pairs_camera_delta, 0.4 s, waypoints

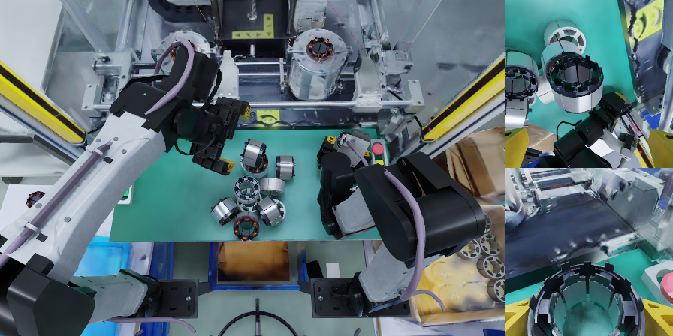R 236 -56 757, 38 -68 63, 92 37 -14, 60. L -33 -56 607, 47 11 88, 31 -95 -5, 85. Camera 944, -1 -34 -94

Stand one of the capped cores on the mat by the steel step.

R: position x=+4 y=-9 z=+0 rotation rx=+1.0 ry=+0.3 rz=+0.9 grip=-41 | L: position x=+1 y=+3 z=+6 rotation rx=-0.5 ry=-0.9 rz=+0.2 grip=+1
